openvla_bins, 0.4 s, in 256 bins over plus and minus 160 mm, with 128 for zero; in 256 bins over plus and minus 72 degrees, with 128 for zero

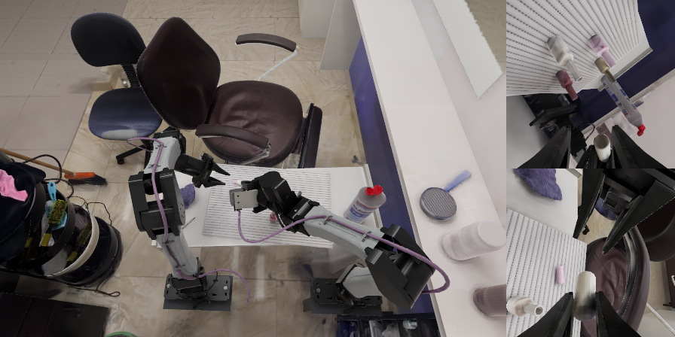R -26 55 874, -62 -25 74, -3 -94 -34, 15. L -95 32 916, 81 33 48, 44 -89 -13, 29. Camera 974, -2 -48 -88

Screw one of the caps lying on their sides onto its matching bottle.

130 124 135 114 145 110 0 118 120 128 155 131 134 147
